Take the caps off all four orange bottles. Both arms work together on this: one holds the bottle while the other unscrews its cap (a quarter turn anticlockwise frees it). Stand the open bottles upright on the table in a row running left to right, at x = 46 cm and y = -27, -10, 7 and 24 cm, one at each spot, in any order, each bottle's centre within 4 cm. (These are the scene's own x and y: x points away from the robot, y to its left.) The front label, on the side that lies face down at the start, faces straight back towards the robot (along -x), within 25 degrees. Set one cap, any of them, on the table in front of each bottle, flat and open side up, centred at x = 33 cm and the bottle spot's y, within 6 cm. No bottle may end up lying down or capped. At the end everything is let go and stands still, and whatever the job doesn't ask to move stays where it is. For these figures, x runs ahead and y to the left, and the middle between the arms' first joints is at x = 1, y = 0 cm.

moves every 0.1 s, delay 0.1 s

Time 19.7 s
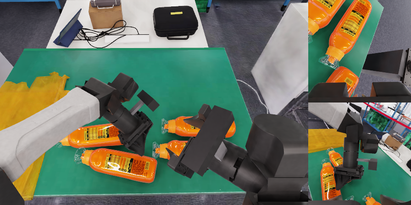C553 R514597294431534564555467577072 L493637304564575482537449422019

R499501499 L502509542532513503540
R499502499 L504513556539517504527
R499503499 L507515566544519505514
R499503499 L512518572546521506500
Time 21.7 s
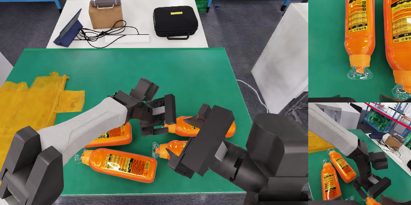C553 R514596294430534563554467577072 L505656340556580522501526403074

hold
hold
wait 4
L507509501498500500500
L514516502497499500500
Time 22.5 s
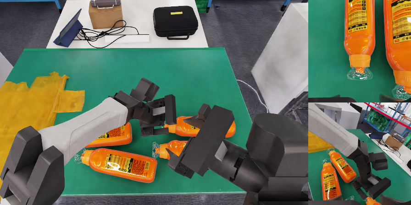C553 R514596294430534563554467577072 L505656340556580522501526403074

L517521501495499500500
L510520495494499501500
L506518492494498502500
L503515492494498502500
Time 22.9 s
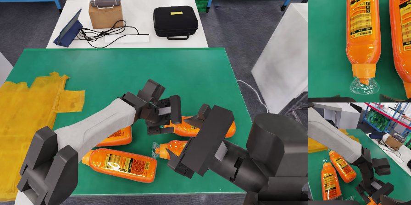C553 R514597294430534563554467577072 L510661343558579522500527404074

L503513494495498501500
L502514493495498502500
L500514492495498502500
L501514493495498502500
